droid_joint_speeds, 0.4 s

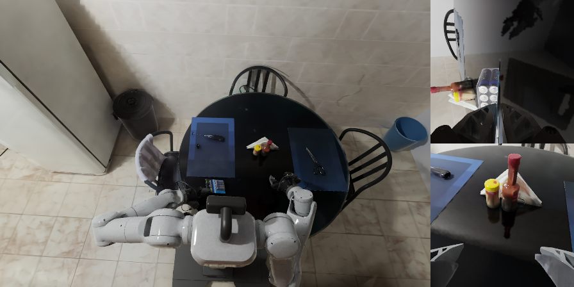R joints -119 -78 123 -133 -2 49 48, 356 -304 156, 77 21 -61, 27 -96 1, 79. L joints 90 -21 -37 -113 60 -11 9, 292 76 53, 42 -79 -44, -14 42 -89, 1. Camera -143 28 1320, 51 2 -86, 5 -100 1

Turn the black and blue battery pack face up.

[0.00, 0.00, 0.00, 0.00, 0.00, 0.00, 0.00, 0.00, -0.01, -0.03, 0.03, 0.04, 0.19, 0.03, 0.05, 1.00]
